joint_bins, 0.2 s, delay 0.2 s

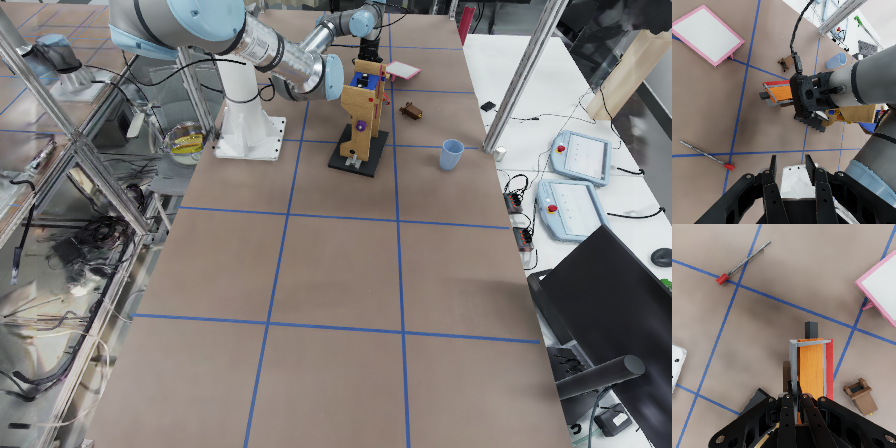R joints 27 -4 45 -91 111 -44, 462 222 164, -5 -1 -100, 93 37 -5, 7. L joints -52 -83 -137 -116 -133 -80, 329 324 344, 9 -45 -89, 16 -87 46, 47. Camera 414 -1141 1008, -3 58 -82, 100 6 0

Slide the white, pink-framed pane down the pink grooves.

128 128 127 128 128 128 0 128 128 128 128 128 128 136
